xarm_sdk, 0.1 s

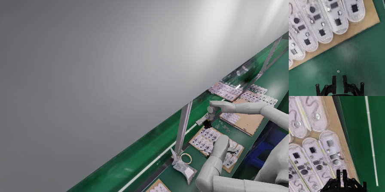R 518 -262 28, 0 0 -100, 97 -26 0, 5. L 306 44 42, -1 0 -100, -90 43 0, 15. Camera 223 781 1139, 59 -52 -62, -66 -75 0
right.set_servo_cartesian([518.2, -262.2, 27.6, -179.9, 0.3, 75.0])
right.set_gripper_position(65)
left.set_servo_cartesian([305.6, 44.2, 42.5, 179.7, -0.2, -115.5])
left.set_gripper_position(177)

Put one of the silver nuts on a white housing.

right.set_servo_cartesian([519.5, -260.2, 28.7, -180.1, -0.1, 74.9])
right.set_gripper_position(20)
left.set_servo_cartesian([306.6, 45.1, 42.0, 179.7, 0.0, -115.5])
left.set_gripper_position(176)
